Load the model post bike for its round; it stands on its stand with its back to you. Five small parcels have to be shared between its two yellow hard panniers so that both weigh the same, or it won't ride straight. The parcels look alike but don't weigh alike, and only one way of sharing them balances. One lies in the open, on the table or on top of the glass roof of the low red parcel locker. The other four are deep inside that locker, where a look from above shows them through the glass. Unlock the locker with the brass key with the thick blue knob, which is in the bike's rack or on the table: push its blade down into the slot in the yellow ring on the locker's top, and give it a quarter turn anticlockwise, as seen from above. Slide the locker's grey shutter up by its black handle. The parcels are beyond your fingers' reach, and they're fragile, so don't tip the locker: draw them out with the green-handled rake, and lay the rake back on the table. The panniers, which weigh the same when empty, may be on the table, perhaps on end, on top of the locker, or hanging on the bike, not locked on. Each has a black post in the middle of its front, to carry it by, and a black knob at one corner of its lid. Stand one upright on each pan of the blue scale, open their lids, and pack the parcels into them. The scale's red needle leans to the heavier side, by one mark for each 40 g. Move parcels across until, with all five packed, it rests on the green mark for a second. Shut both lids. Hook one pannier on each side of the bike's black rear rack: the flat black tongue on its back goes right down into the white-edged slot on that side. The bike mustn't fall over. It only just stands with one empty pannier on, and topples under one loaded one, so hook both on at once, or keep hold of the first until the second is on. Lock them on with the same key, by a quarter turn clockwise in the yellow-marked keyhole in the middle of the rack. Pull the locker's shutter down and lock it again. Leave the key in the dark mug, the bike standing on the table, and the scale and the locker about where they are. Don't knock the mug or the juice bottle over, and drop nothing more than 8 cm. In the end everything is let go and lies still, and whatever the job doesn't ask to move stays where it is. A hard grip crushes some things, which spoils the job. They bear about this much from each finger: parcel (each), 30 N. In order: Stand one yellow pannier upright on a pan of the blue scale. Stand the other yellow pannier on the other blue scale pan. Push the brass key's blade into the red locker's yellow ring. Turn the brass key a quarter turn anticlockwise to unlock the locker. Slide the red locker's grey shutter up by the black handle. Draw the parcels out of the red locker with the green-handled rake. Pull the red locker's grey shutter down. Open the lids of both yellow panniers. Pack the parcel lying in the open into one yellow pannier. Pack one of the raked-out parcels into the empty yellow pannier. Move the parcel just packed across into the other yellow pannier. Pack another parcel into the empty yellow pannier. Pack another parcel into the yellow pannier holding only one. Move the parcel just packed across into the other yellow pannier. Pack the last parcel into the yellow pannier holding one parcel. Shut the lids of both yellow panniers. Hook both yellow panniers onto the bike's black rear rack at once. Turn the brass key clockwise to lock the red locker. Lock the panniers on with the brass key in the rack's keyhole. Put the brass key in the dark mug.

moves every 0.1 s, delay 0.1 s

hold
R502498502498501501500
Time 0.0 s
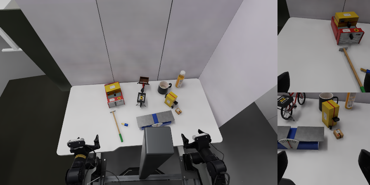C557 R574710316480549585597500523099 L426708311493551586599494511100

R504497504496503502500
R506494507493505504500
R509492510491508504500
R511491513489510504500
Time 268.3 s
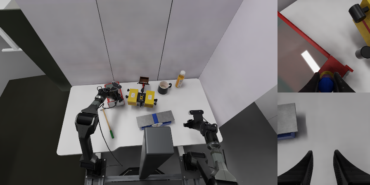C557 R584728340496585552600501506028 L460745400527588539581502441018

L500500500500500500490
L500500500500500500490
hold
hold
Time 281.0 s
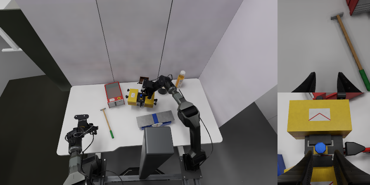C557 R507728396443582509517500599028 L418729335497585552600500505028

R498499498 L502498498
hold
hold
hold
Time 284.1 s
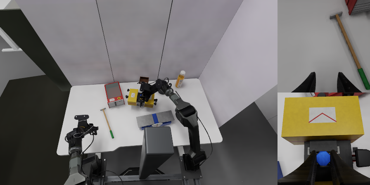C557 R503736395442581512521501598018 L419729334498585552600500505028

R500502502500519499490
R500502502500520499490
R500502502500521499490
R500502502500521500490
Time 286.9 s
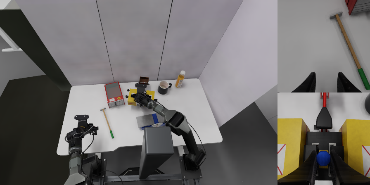C557 R504736396508582557599502484017 L419729334498585552600500505028

R503502500500513499490
R503502500500512499490
R502502500500510498490
R500500500500500500490
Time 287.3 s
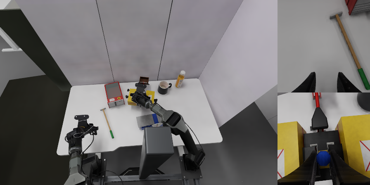C557 R504736396515582555596501473017 L419729334498585552600500505028

R500500500500500500490
hold
hold
hold
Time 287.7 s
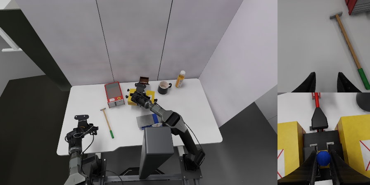C557 R504736396514582555597500474017 L419729334498585552600500505028

R500500500500498500490
R500501500500495500490
R500495500500496500490
R500490500
R500483500
R500475500
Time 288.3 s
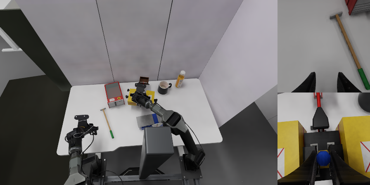C557 R504735396512582555597501477017 L419729334498585552600500505028

R512465508501497501490
R524459515500494500490
R533461521500492500490
R541463526501493500490
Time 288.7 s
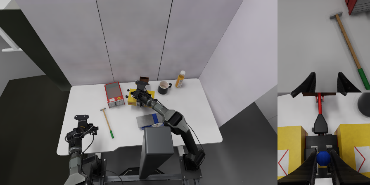C557 R507728399509584554599501483017 L419729334498585552600500505028

R540469525501493499490
R537479525501492500490
R536486526501491500490
R536490526502491500490
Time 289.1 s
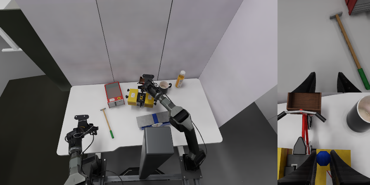C557 R519724407505585552600500491017 L419729334498585552600500505028

R537497526501491500490
R536501525501491500490
R535503524501491500490
R535506524501491499490
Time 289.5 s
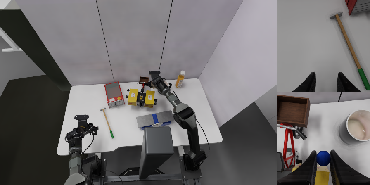C557 R531726415499586551600501499017 L419729334498585552600500505028

R535509525501491499490
R534510524500492499490
R532508524501492499490
R528504522501493499490
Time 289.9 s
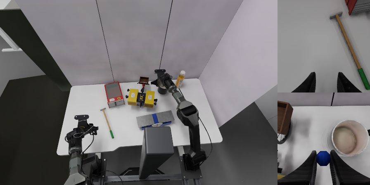C557 R541732422495588548600501508017 L419729334498585552600500505028

R523500519502494500490
R519498516502495500490
R516497512502496500490
R511495509502497499490
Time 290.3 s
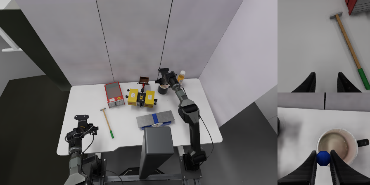C557 R547734427492588547599502513017 L419729334498585552600500505028

R510495507502498499490
R509494507
R510495507501498499490
R511495507
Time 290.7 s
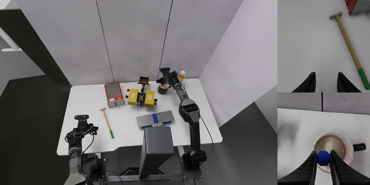C557 R549735429491587548599502516017 L419729334498585552600500505028

R512496506
R511496506501498499490
R509495504
R506493503
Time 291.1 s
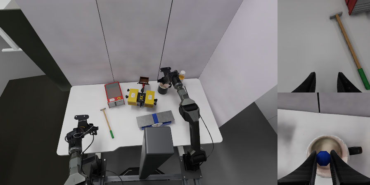C557 R551736431490588547598502517017 L419729334498585552600500505028

R505493502
R504492501
R504492501
R504493501
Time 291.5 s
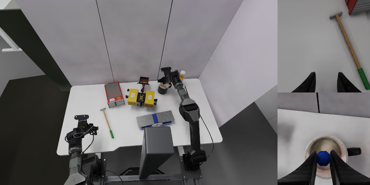C557 R552736431490588547598502518018 L419729334498585552600500505028

R503493501
R503494501
R502494501
R501496500
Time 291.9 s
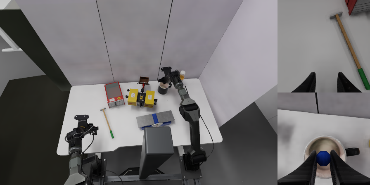C557 R552736431490588547598501518018 L419729334498585552600500505028

R500497500
R500498500
hold
hold
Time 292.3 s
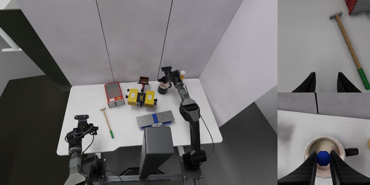C557 R552735431490587548598501518018 L419729334498585552600500505028

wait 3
R500508502
R501516503
R501521504
R501524504
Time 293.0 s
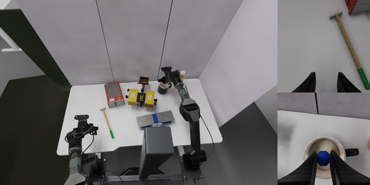C557 R552737432490587548598501518018 L419729334498585552600500505028

R501525503
R501526502
R501526502
R501526502
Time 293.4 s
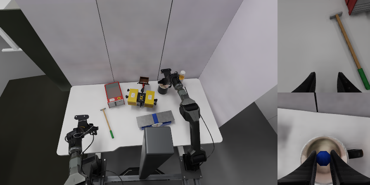C557 R552742432490587548598502518018 L419729334498585552600500505028

R501525502
R501525502
R501519502
R501514501
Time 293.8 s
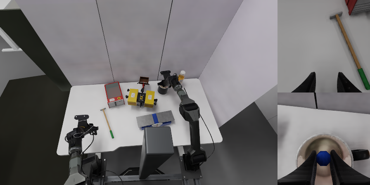C557 R552747432490587548598502518018 L419729334498585552600500505028

R501509501
R501508501
R501507501500500500514
R501507501500500500509
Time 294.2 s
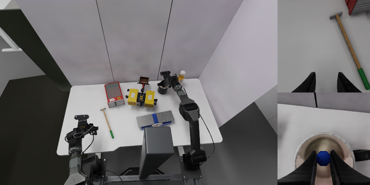C557 R552748432490587548598502518019 L419729334498585552600500505028

R501507501500500500507
R501506500
R500505499
R500502499
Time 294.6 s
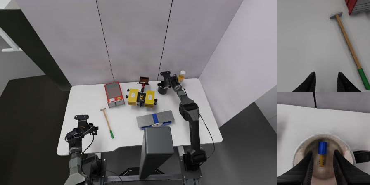C557 R553750432490587548598502518027 L419729334498585552600500505028

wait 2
R500491500
R500483499
R500473499
R500466499
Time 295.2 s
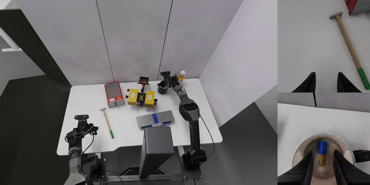C557 R553748432490587548598501518027 L419729334498585552600500505028

R500465499
R500467498
R499476498
R499484498
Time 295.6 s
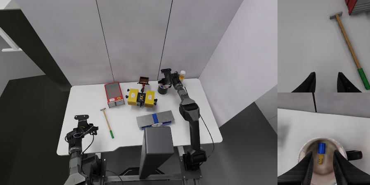C557 R553740433490587548598501518027 L419729334498585552600500505028

R499489498
R499491498
R498491499
R499492499
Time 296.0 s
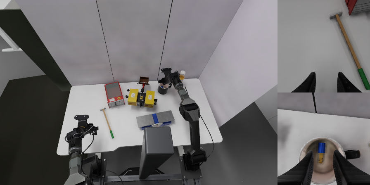C557 R553739432490587548598501518027 L419729334498585552600500505028

R499494499
R499497500
hold
hold
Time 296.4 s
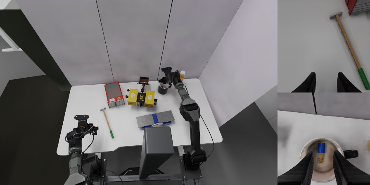C557 R553737432490587548598501518027 L419729334498585552600500505028

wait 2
R504501486
R508500473500501500500
R511498463500502500508
R513496462502502500508
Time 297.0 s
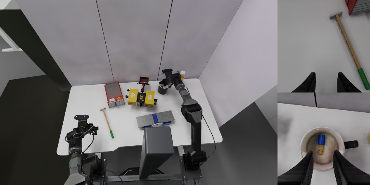C557 R555737424490588546598501518030 L419729334498585552600500505028

R514496462502502500500
R514496462502503500505
R515497462502503500505
R515497462502503500500
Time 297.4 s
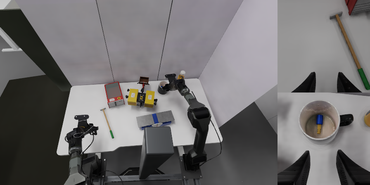C557 R559735411491588547599502516038 L419729334498585552600500505028

R515498462502502499506
R515498461502502499506
R515498461502502499500
R515498461502503500505
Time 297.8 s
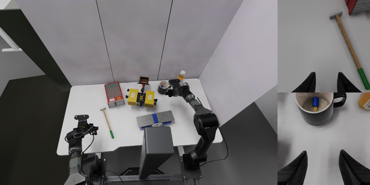C557 R563734397492587548599502515043 L419729334498585552600500505028

R515498460502503500505
R515498461
R515498460501502499506
R515499460501502499506
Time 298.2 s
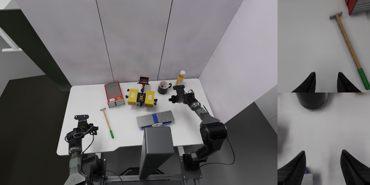C557 R568732384493587549599502512050 L419729334498585552600500505028

R514499460
R514499460501502499506
R514499459501501499505
R513499460501502500500
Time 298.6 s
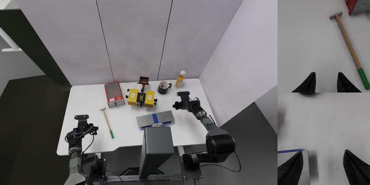C557 R573730370494586550600501510058 L419729334498585552600500505028

R513500459500501500506
R513501457500502500506
R513501456
R512502459498502500505
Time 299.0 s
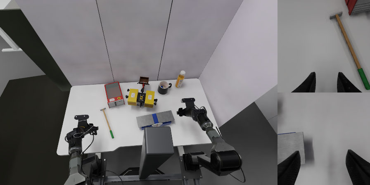C557 R578728357495585552600501508063 L419729334498585552600500505028

R510503464498501500505
R508503470
R506504474
R505504479
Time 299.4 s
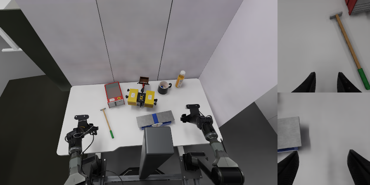C557 R581727348495585553600501507067 L419729334498585552600500505029

R503505486
R503504488
R502504489498501500500
R503504488
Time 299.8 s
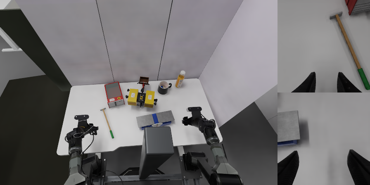C557 R583727344495585553600501507067 L419729334498585552600500505029

R503505488
R503505488
R502505488
R501505491
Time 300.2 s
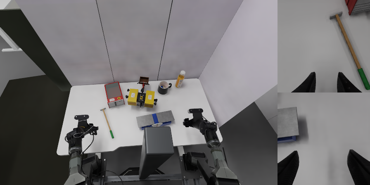C557 R584727341496585553600501507067 L419729334498585552600500505029

R501505494
R500505497
R500505497
R500505498
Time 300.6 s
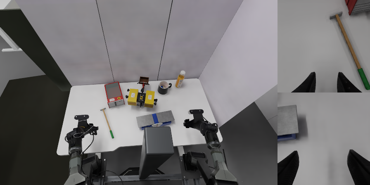C557 R584727340496585552600501507067 L419729334498585552600500505029

R500505498
R500504498
R500503499
R500502499
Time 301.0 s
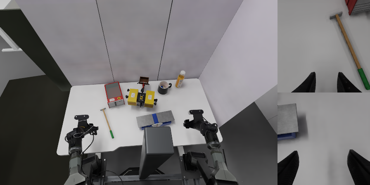C557 R584727340496586552600501506067 L419729334498585552600500505029

hold
hold
hold
hold
